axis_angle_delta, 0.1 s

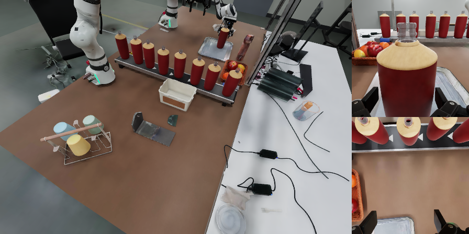R 485 -72 412, 0 -1 -100, -100 -3 0, 88. L 620 429 109, 3 -97 -25, -100 -3 1, 88. Camera 835 -1113 772, -22 55 -81, 89 45 6

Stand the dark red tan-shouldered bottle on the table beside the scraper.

right rotation: -0.70 0.21 0.69 0.1
left position: -0.1 -1.0 0.5; rotation: 0.98 0.06 0.19 0.3
